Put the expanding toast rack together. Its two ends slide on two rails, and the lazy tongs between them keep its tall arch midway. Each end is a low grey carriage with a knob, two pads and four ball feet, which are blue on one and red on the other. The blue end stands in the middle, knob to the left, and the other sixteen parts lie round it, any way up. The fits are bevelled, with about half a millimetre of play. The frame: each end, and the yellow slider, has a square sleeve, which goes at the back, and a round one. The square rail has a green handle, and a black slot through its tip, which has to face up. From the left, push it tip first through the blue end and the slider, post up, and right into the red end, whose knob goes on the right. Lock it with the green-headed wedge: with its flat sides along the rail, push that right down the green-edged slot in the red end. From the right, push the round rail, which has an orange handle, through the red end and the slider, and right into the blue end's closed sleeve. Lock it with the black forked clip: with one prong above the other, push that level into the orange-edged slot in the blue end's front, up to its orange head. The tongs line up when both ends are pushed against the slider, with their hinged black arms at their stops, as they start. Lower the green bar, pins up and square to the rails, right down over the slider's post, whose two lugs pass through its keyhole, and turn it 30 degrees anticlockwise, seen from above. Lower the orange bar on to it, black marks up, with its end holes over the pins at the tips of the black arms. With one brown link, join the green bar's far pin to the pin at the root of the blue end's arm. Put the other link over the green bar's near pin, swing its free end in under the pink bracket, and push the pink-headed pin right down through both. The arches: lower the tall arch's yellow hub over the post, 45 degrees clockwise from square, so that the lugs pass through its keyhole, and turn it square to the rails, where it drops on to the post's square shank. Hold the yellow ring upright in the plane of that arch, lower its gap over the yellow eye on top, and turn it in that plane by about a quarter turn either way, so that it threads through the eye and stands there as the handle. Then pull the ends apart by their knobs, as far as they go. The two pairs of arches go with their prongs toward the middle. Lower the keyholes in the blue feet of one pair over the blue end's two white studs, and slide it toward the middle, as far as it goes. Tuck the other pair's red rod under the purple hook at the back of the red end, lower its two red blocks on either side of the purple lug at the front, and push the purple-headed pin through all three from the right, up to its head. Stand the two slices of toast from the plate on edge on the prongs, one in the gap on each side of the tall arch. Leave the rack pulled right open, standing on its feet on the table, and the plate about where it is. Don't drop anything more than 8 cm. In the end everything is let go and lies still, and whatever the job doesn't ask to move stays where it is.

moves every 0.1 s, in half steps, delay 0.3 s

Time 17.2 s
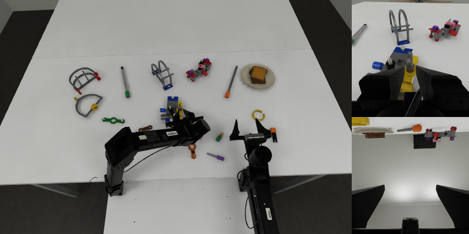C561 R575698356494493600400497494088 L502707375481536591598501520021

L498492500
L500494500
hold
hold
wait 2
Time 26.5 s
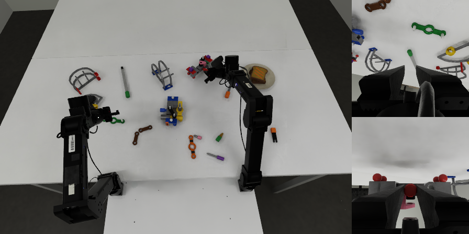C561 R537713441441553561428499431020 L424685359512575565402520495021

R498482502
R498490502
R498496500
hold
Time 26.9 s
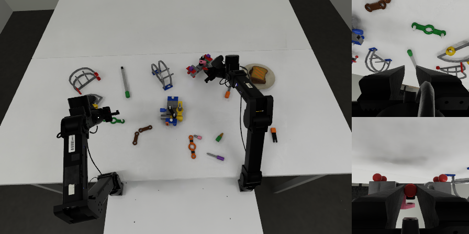C561 R537711441440551562428500431020 L424685359512575565402520495021

hold
hold
hold
hold
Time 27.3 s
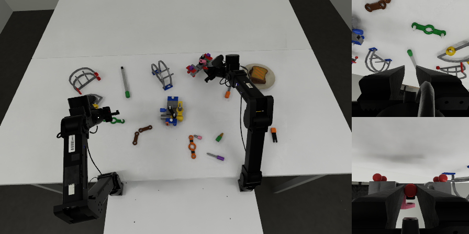C561 R537710442440550562428500430020 L424685359512575565402520495021

R491498474498488496490
R485496447496478492490
R479496427494470492490
R478500421494468492490
R480502417492468492490
R480500417494468494490
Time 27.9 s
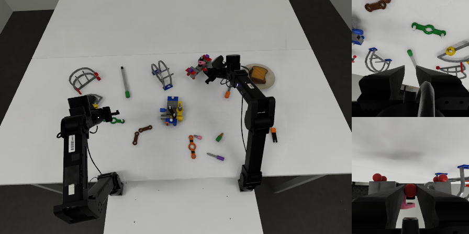C561 R535708434435552556436502423020 L424685359512575565402520495021

R482496417494470496490
R482496417494470498490
R484494417494470500490
R484494415494470502490
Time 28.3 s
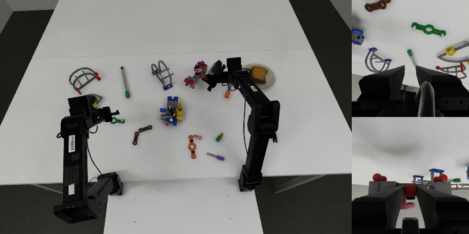C561 R532706420428556542451503413020 L424685359512575565402520495021

R484492413496470504490
R484490413496470504490
R484494413496470506490
R486500411494472508490
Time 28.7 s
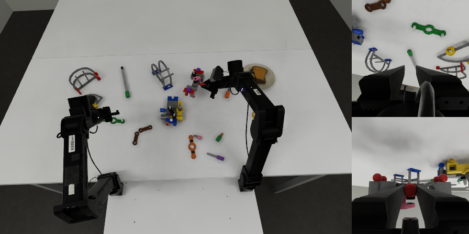C561 R530704406423557529467502406020 L424685359512575565402520495021

R488512417494474508490
R489518431494478508490
R491520443494482508490
R494512462494488506490
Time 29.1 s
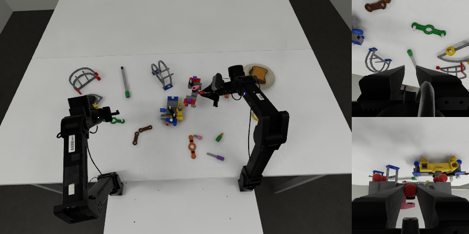C561 R528703392418555516482502402020 L424685359512575565402520495021

R494510468496492508490
R494512468496492508490
R493514470494492508490
R493512474494492506490
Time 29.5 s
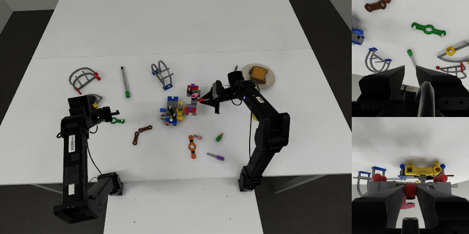C561 R528706386416553511489502401020 L424685359512575565402520495021

R493508476494492506490
R493508476494494506490
R495508474494494506490
R495508476494494506490
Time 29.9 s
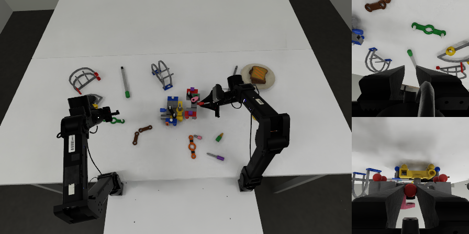C561 R527709383415552508492502400020 L424685359512575565402520495021

R495504480494494506490
R495500484494496506490
R495500486494496506490
R495500486492496506490
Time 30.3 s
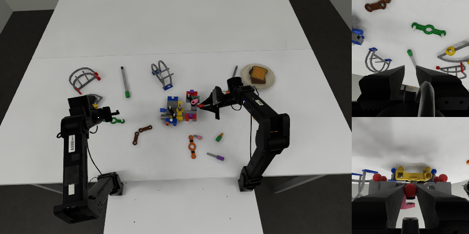C561 R527710381415552507494503400020 L424685359512575565402520495021

R495498486492498506490
R495500486492498506490
R497500488494498504490
R498500492
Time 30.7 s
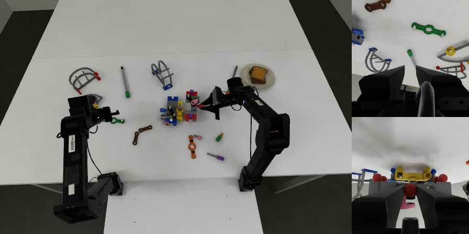C561 R527710381414551506494503400020 L424685359512575565402520495021

R498500496
hold
hold
hold
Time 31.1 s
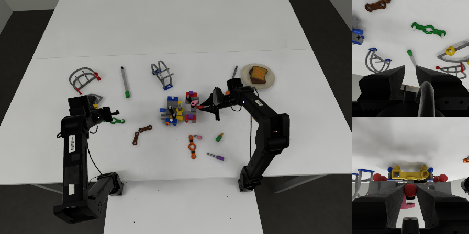C561 R526710380414550504495500400020 L424685359512575565402520495021

hold
R496518500
R492530502
R494526504
R494520506
R494520506
R494522504
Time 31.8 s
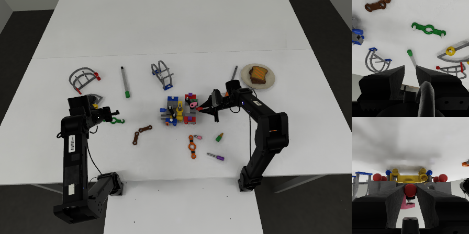C561 R525714379413550503496500400020 L424685359512575565402520495021

R494518506
R494516506
R496512506
R498512506
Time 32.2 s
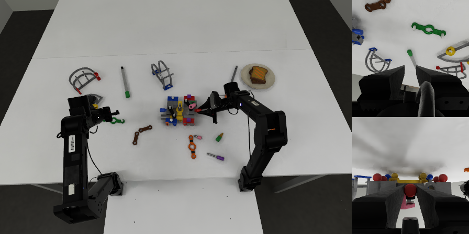C561 R524717379413549503496500400020 L424685359512575565402520495021

R496512506
R498514504
R500514504
R502510506
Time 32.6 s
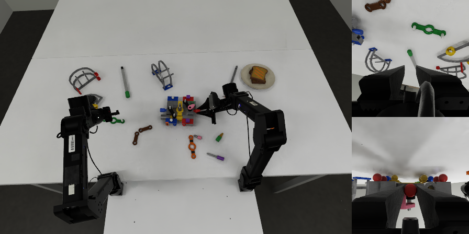C561 R523719379413549503496500400020 L424685359512575565402520495021

R502506506
R502506506
R502504506
R502506506
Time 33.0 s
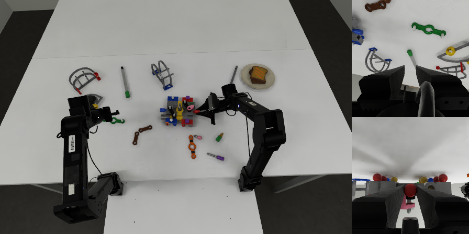C561 R522720379413549503496500400020 L424685359512575565402520495021

R502504504
R502504504
R502504502
R502504502
R502504502
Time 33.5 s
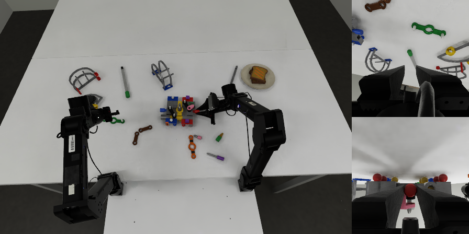C561 R522720379413549504496500400020 L424685359512575565402520495021

R502504502
R502504502
R502504502
R502504500
R502504500
R502504500
R500502500500500500514
R500500500500500500510
R510492498500500500508
R516486493
R518482493
